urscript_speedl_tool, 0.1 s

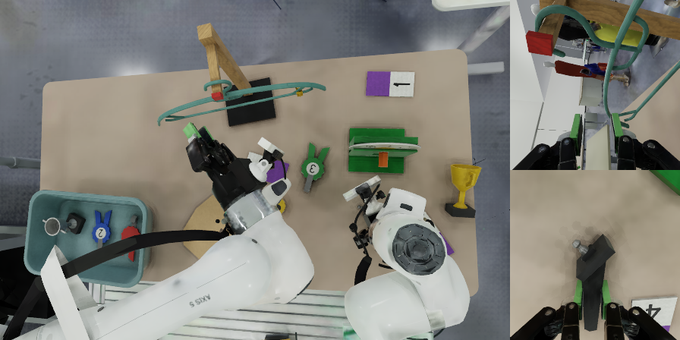R 140 840 -91, 0 100 0, 89 0 46, 23. L -229 595 110, -58 11 81, 25 97 4, 36. Camera 860, -19 98 6, 98 19 0

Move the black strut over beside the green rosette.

speedl(in_tool([-0.005, 0.000, -0.065, 0.00, 0.00, 0.00]), a=5) # right
rq_move(255) # right
speedl(in_tool([-0.116, -0.071, -0.020, -0.46, -0.10, -0.16]), a=5) # left
rq_move(148) # left
